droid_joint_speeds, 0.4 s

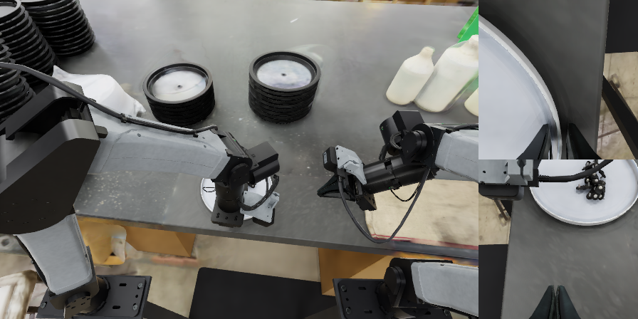R joints -1 71 39 -52 -47 -82, 194 -181 108, 8 72 -69, 99 -11 -1, 3. L joints -58 109 67 -49 0 40, 173 26 16, -1 2 -100, -99 15 1, 14. Camera -68 -8 577, 60 2 -80, 2 -100 -2

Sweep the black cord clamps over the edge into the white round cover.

[0.00, 0.00, 0.00, 0.00, 0.00, 0.00, 0.76, 0.02, -0.17, 0.25, -0.43, 0.01, 0.02, 0.76]
